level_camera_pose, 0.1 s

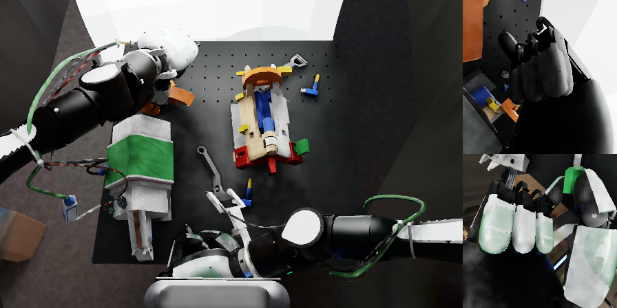R -79 685 117, -17 95 26, 84 0 54, 8, tips 40 87 66, 43 57 73, 23 76 1, 39 72 -12, 53 71 -25. L -141 632 418, 22 97 -11, 43 0 90, 49, tips 32 -110 78, 36 -38 86, 15 -76 10, 30 -76 -4, 44 -76 -15. Camera 700, -2 92 39, 100 3 0
R480671279483595526584500554008t500500500i500500500m500500500r500500500l500500500 L465658354522597489543500590049t500500500i500500500m500500500r500500500l500500500

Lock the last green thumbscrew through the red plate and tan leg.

R480670279483595527584500554000 L465658354522597489544500590046
